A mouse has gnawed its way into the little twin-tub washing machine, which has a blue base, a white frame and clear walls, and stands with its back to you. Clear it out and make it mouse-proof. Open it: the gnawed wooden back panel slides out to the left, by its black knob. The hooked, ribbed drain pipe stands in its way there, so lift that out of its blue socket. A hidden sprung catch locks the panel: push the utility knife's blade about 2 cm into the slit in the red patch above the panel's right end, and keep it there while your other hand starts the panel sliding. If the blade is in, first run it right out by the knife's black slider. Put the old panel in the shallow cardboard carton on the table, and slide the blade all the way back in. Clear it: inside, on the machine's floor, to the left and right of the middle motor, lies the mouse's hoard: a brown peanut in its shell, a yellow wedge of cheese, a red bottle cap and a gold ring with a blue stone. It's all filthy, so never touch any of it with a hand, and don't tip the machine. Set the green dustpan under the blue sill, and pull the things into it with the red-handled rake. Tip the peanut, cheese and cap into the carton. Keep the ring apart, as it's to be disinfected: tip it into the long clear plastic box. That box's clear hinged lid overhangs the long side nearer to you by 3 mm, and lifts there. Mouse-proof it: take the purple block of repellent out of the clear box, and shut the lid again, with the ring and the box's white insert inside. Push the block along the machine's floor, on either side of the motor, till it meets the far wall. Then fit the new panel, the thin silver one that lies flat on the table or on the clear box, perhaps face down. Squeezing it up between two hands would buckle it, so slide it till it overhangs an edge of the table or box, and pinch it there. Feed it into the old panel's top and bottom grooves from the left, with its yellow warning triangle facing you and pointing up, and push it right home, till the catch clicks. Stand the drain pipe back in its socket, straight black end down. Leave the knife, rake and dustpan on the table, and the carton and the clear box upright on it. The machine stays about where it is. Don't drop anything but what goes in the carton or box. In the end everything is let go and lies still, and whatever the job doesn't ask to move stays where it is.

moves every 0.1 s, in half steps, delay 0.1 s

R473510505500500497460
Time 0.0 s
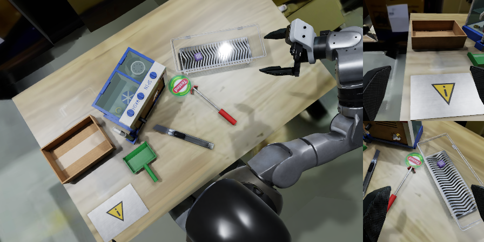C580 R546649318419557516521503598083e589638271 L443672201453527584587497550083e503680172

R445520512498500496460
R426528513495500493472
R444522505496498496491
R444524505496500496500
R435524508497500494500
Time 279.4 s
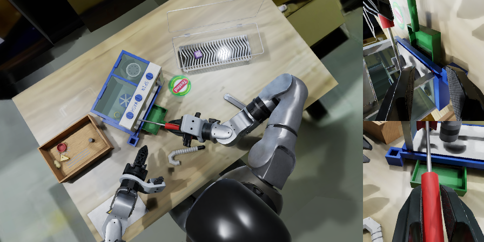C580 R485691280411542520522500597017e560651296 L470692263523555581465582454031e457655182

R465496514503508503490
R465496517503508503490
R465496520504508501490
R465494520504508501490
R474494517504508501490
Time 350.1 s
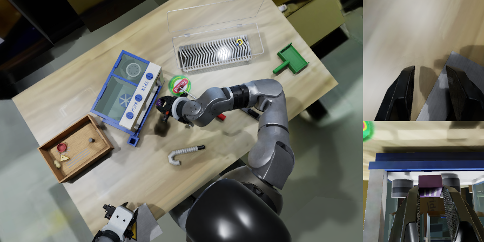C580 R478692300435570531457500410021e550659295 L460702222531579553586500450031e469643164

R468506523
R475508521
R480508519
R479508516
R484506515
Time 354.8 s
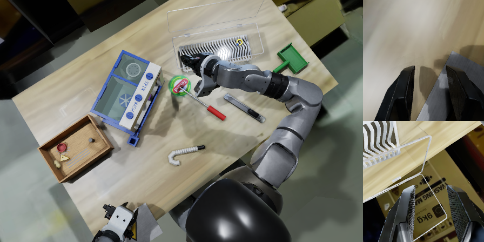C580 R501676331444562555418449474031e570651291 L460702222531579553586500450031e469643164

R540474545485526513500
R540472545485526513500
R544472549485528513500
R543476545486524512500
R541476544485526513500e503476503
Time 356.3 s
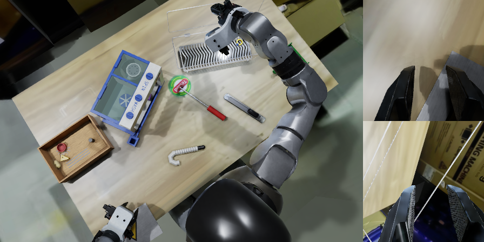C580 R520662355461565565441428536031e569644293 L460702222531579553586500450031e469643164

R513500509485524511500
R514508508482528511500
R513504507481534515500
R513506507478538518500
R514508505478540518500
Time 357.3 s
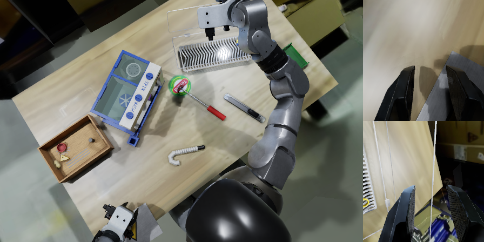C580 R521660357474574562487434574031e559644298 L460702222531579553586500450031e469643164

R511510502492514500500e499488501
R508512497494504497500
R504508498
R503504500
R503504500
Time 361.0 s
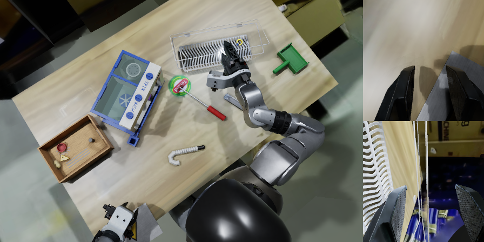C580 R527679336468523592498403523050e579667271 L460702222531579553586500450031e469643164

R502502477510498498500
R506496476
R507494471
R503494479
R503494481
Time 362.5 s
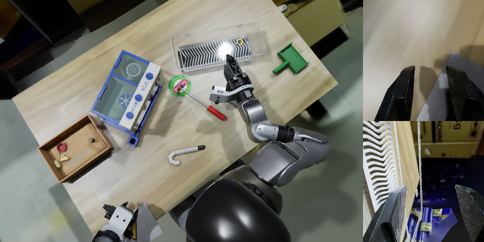C580 R529679327467518593497402518050e581668263 L460702222531579553586500450031e469643164

R504498496
R504500496
R504498496
R503498497
R503498497
R504498496
R504500496
R504498496
R504498496
R504498496
R503498497
R503498497
R504500496
R504500496
R504500496
R504498496
R504498496
R504498496
R503498497
R503498497
R501498496
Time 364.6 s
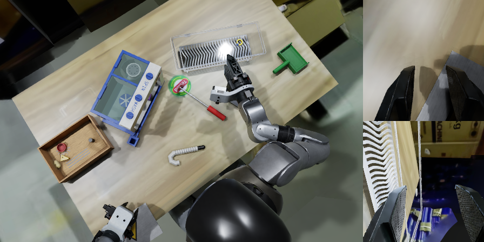C580 R529679327467518593497402518050e582668263 L460702222531579553586500450031e469643164

R501498496
R503506467493492510486
R503516438485486519486
R499514436482484522492
R490506434484482526500
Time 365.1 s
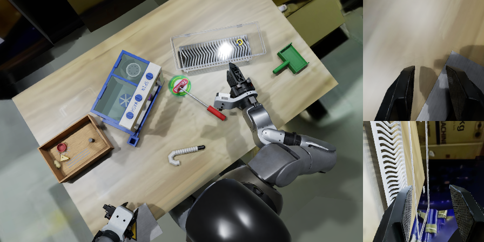C580 R531682321463521590500403523037e585665257 L460702222531579553586500450031e469643164

R493510425481480529500
R495510435483484525500
R492506438480484531500
R495508435476486535500
R500514435469488539500e508456450
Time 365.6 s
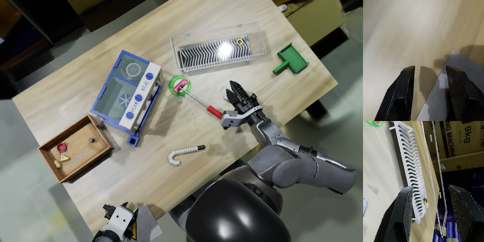C580 R531684308449524582513407535036e589657245 L460702222531579553586500450031e469643164

R501514443468492541500e503466462
R501510455468496541500
R504512457465500538500
R506512467462502538500
R507512471462504538500
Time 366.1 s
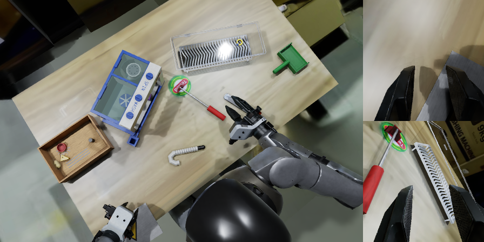C580 R531686297437525574534424555036e591649239 L460702222531579553586500450031e469643164

R507510474462506538500
R510512474462506536500
R509514473459506536500
R509514473459506536500
R505518477457506531500
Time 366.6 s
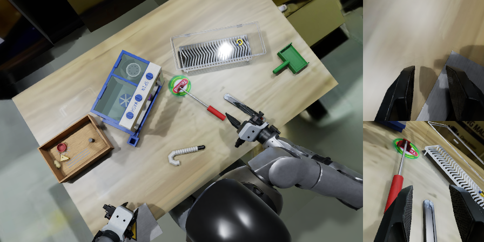C580 R532688293432525569552450570036e591647239 L460702222531579553586500450031e469643164

R499522480454506529500
R491530489456506522500
R487530493458504516500
R488530495464504510500e504502528
R491526495469504507500
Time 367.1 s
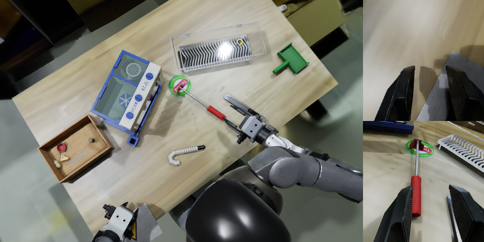C580 R529692291428531562558480579036e592648243 L460702222531579553586500450031e469643164

R491520495475504504500
R493516496479504502500
R493514493480502504500
R493514493482502505500
R493514493480502504500
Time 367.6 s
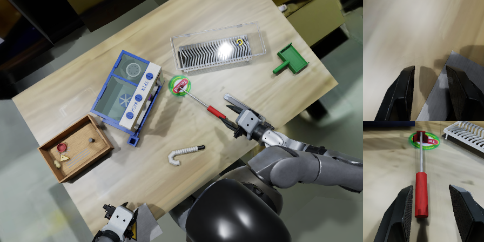C580 R527695292428537558559491580036e592649248 L460702222531579553586500450031e469643164

R494514495482502502500
R497510492487502502500
R500506492490502502500
R500504492493502502500
R500504492493502502500
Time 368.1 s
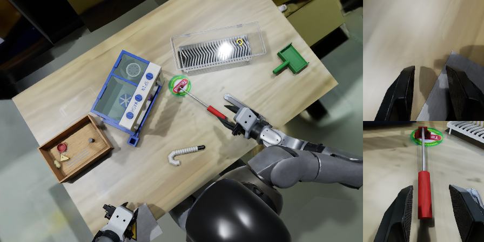C580 R526697292427540556560496580036e592650249 L460702222531579553586500450031e469643164

R500502492494502503500
R501502493494502503500
R501502493494502503500
R501502493496502502500
R502504491494502500500
R502504491494502500500
R502504491494502500500
R502504491494502500500
R502502491496502502500
R501502493494502503500
R501502493494502503500
R502504491494502500500
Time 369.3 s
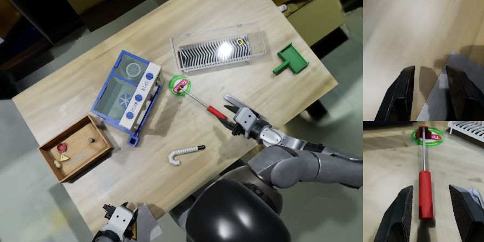C580 R526697292427540555559497580036e592650250 L460702222531579553586500450031e469643164

R502504491494502500500
R502504491494502500500
R502504491494502500500
R502502491494502500500
R502502491496502502500
R502502491494502503500
R502504491496502502500
R504504493494502500500
R504506493494502500500
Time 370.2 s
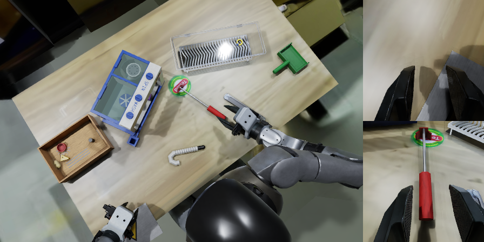C580 R526697292427540555559497581036e592650250 L460702222531579553586500450031e469643164

R502504491494502500500
R504504493494504500500
R504504493494504500500
R502504491494502500500
R502504491494502500500
R502504491494502503500
R490514499
R482524505
R480532506493502499500
R489534503491502498500
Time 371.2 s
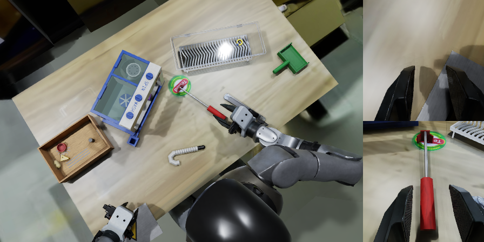C580 R523698294426538555559497581036e591653251 L460702222531579553586500450031e469643164

R492530500491502498500
R494526497493502499500
R496522496493502499500
R496518496493502499500
R496516496494502500500
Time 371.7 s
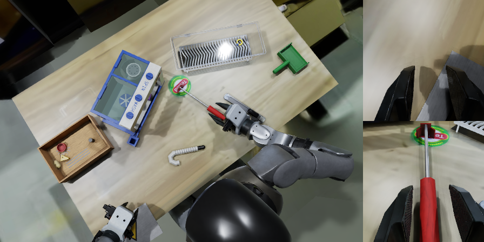C580 R520702296426540555558497581036e589658253 L460702222531579553586500450031e469643164

R496516496494502500500
R496518496494502500500
R498514493494502500500
R502510491494502500500
R502508491494502500500
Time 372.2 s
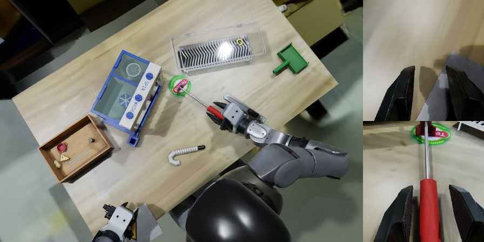C580 R519704297426540555559498581036e588661254 L460702222531579553586500450031e469643164

R502506491
R502506491
R501506490
R501506490
R501506490
R501506490
R502506491
R501504493
R501504493
R503504494
R503504494
R503504494
R503504494
R503504494
R501502496
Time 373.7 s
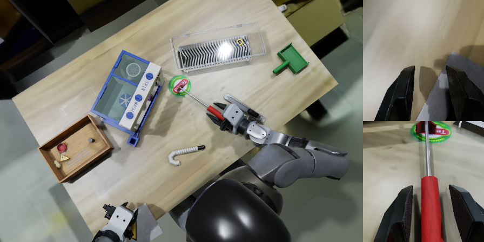C580 R519704296427541555559499581036e588661254 L460702222531579553586500450031e469643164

hold
hold
hold
R500500497499500501464
R500500497499500501464
R499500499500500500479
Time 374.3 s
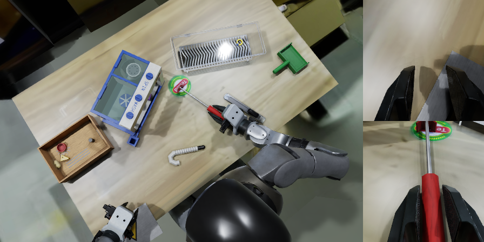C580 R519705296427541555559499580019e588660254 L460702222531579553586500450031e469643164

R500500500500500500484
R500500500500500500484
R499500499500500500484
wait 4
R496460499
R494422497500496500490
R473426491500486503490
R456452486502480507490
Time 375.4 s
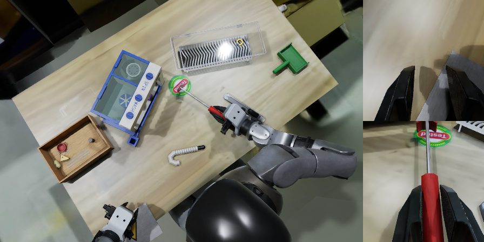C580 R519698295426543553558499582017e590656255 L460702222531579553586500450031e469643164

R453478484502480504490
R471488487501486501490e495500528
R477494487500488500490e495498528
R478496488499488501490
R477492490500488503490
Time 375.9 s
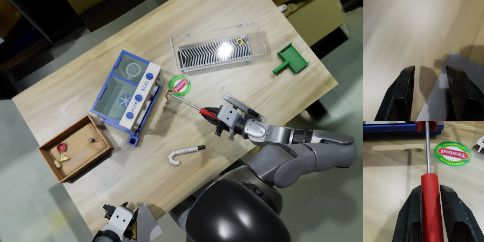C580 R512694292420541543547499588017e589655261 L460702222531579553586500450031e469643164

R480494490500490503490
R484496491500492503490
R484496494500492503490
R484496494500492500490
R486496495500492500490
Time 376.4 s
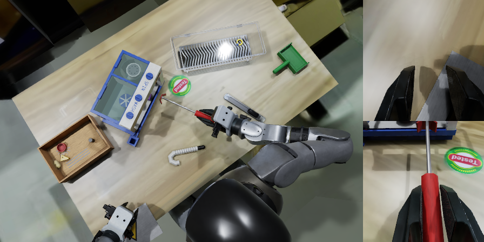C580 R508694290417541538542500591017e588656263 L460702222531579553586500450031e469643164

R487496493500494500490
R490494496
R494494497e498494514
R497496500e499492513
R496494502
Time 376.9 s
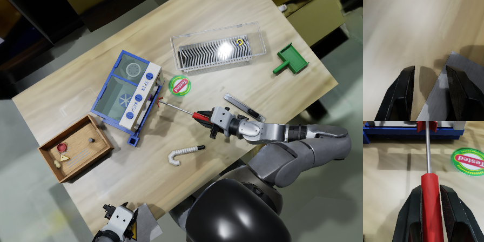C580 R507694288416542535538500592017e588656265 L460702222531579553586500450031e469643164

R496494504
R499496504
R499496504
R499496504
R499496504
R497496506
R499496504
R499496504
R499496504
R499496504
R497496503
R499496504
R499496504
R497496503
R497496503
R497496503
R499496504
R497496503
R497496503
R497496503
R499496504
R493496507
R489498509
R488500510
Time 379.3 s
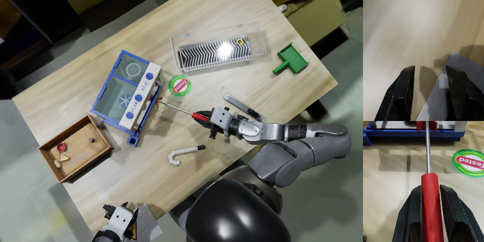C580 R506693288416541535538500592017e587656266 L460702222531579553586500450031e469643164

R491502510
R491502510
R491502510500500500490
R491504510
R492504509
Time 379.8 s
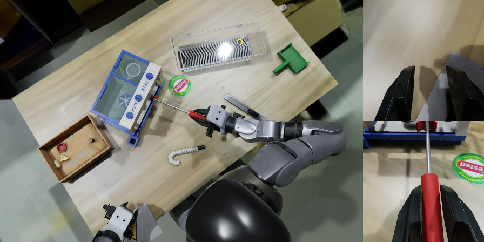C580 R504694290416541534538500593017e586658268 L460702222531579553586500450031e469643164

R491502510
R491500510e492502517
R488500510e491502519
R492500509
R491498510
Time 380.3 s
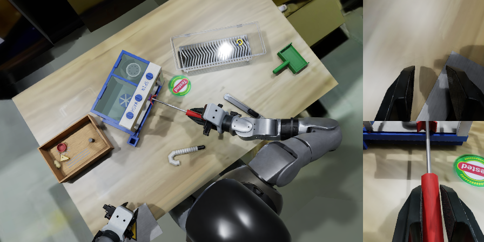C580 R502695291416541534537500593017e584659271 L460702222531579553586500450031e469643164

R491498510
R488498510
R492498509
R491498510
R489498512
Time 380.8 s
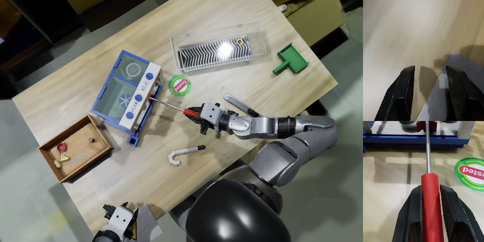C580 R500695292415541534537500593017e583660272 L460702222531579553586500450031e469643164

R486498512
R492498509
R491498510
R488496510
R486496512
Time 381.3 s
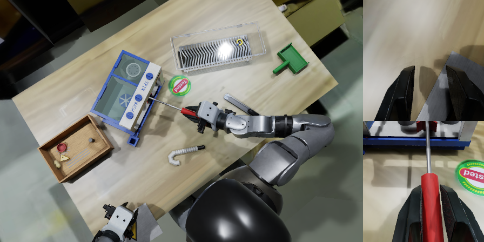C580 R498695292415541534537500593017e581662273 L460702222531579553586500450031e469643164

R492498509
R491496510
R488494510
R485494511
R491496510
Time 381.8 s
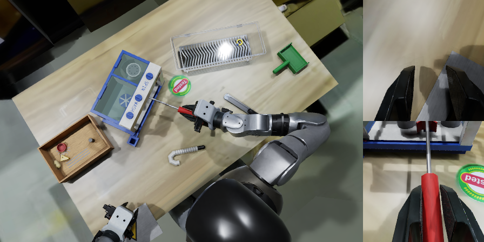C580 R495695293415541534537500593017e579663275 L460702222531579553586500450031e469643164

R491496510
R489496512
R485494513
R489496512
R491496510
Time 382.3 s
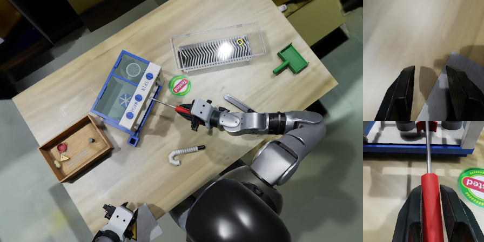C580 R493695294415542534537500593017e578665276 L460702222531579553586500450031e469643164

R488496510
R484494512502502504490
R489494512e491498513
R489494512e492496514
R486492512
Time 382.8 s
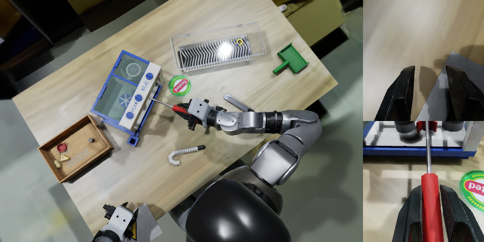C580 R491695295416542534537501593017e576666277 L460702222531579553586500450031e469643164

R485490513
R489492512
R489494512
R486494512
R485492513
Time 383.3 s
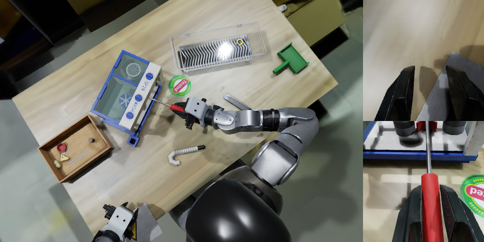C580 R489695295415541534537501593017e574666278 L460702222531579553586500450031e469643164

R489492512
R489494512
R488494513
R485494513
R485494513
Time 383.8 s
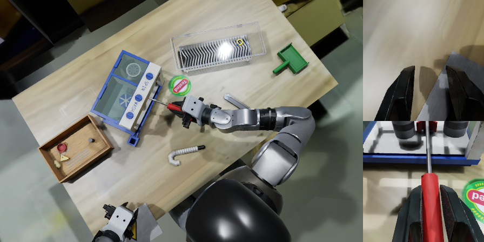C580 R487695296415541534537501593017e572667279 L460702222531579553586500450031e469643164

R485494513501504501490
R485492513
R485494513
R485494513
R486494512
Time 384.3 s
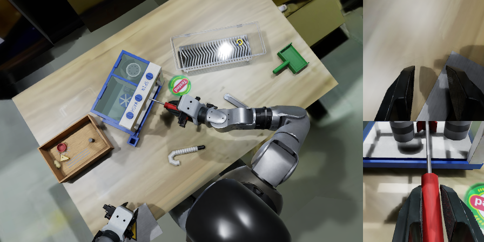C580 R485696297416542534538501592017e570669280 L460702222531579553586500450031e469643164

R488492513
R488492513
R485492513
R485492513
R489492512
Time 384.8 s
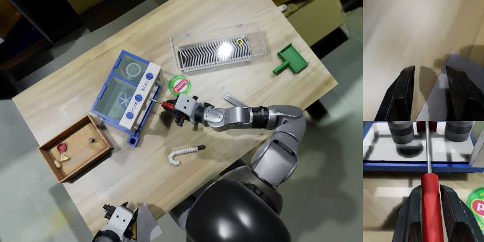C580 R483696298416542534538501592017e568670281 L460702222531579553586500450031e469643164

R493492510
R500500500500500500490
hold
hold
hold
hold
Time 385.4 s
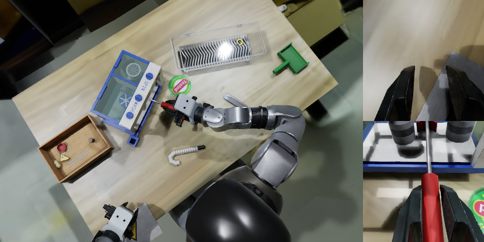C580 R483696298416542534538502592017e568670281 L460702222531579553586500450031e469643164

R504494501504502498490
R510490501507504498490
R511482500507502498490
R510476504506502500490
R506468505
R503462506
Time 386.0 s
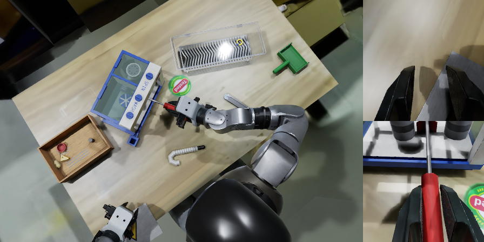C580 R485695297417544536539498592017e569669281 L460702222531579553586500450031e469643164

R500470506
R499480504
R497486506
R497486506
R496488507
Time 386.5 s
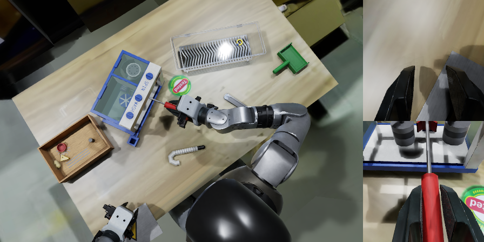C580 R485692297417543536539498592017e570667282 L460702222531579553586500450031e469643164

R496488507
R498488509
R498488509
R496488507
R496488507
R497488506
R497488506
R496488507
R496488507
R496488507
R496488507
R496488507
R497490506
R499492504
R497494503
R499496501
hold
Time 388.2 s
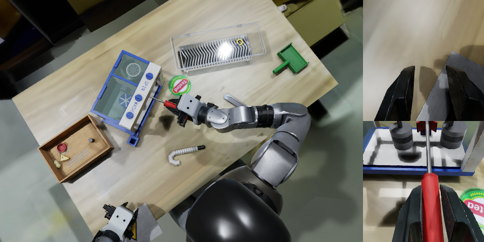C580 R485691297417542537540498592017e570667282 L460702222531579553586500450031e469643164

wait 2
R504500498 L504470498503494497500
R510500495 L507440495507488493500
R510498495 L503432508514490494500
R511496494 L492442523527484495500
R513496495 L498464514528476488500
